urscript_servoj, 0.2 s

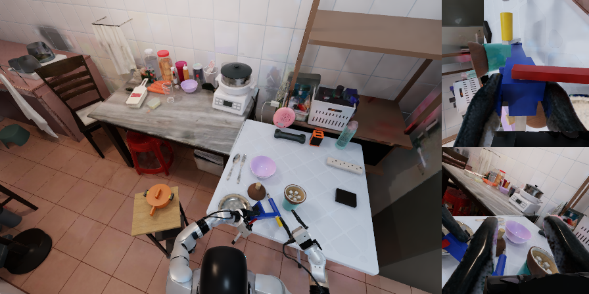R joints 31 -54 -29 -21 46 -16 33, 255 -242 247, 87 48 9, 40 -82 42, 44. L joints -54 16 -52 21 41 -23 -27, 302 -140 111, 24 -86 -45, -11 44 -89, 33. Camera -66 -7 1034, 65 4 -76, 4 -100 -2
servoj([0.5423, -0.9427, -0.5043, -0.3578, 0.7955, -0.2804, 0.5823]) # right
rq_move(100) # right
servoj([-0.9348, 0.2809, -0.9163, 0.3624, 0.7151, -0.3985, -0.4789]) # left
rq_move(140) # left

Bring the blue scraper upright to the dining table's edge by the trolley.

rq_move(98) # right
servoj([-0.9394, 0.2848, -0.8975, 0.3493, 0.6970, -0.3988, -0.4782]) # left
rq_move(255) # left
